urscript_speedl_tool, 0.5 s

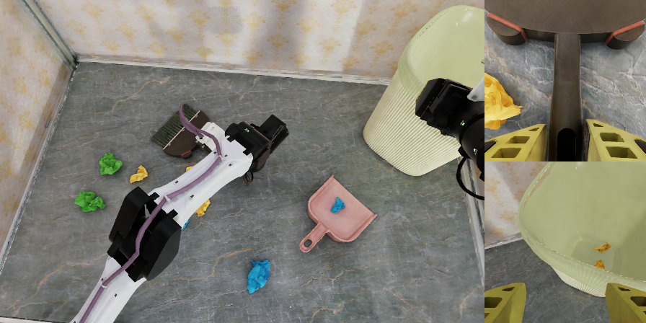R 332 415 280, 26 59 76, 93 6 -37, 52. L -56 742 325, -40 83 38, 60 -8 80, 23. Camera 757, 0 92 39, 100 0 0

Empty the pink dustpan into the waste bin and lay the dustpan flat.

speedl(in_tool([-0.108, -0.022, -0.014, -0.06, -0.03, 0.11]), a=5) # right
rq_move(109) # right
speedl(in_tool([0.055, -0.029, -0.068, 0.00, -0.04, 0.00]), a=5) # left
rq_move(255) # left
